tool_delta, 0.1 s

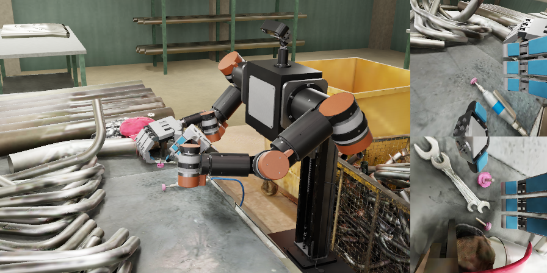R -193 784 1870, -9 97 24, 100 9 0, 42, tips -100 -61 139, -103 -116 138, -77 -133 135, -51 -150 132. L -75 711 1632, -66 75 1, -24 -22 94, 50, tips -103 62 138, -106 127 140, -78 140 137, -49 153 132. Camera 823, 0 34 94, 100 0 0

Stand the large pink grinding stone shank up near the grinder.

R506498524502503500502t500500500i500500500m500501500r500501500 L500500500500500500504t500500500i500499500m500499500r500499500
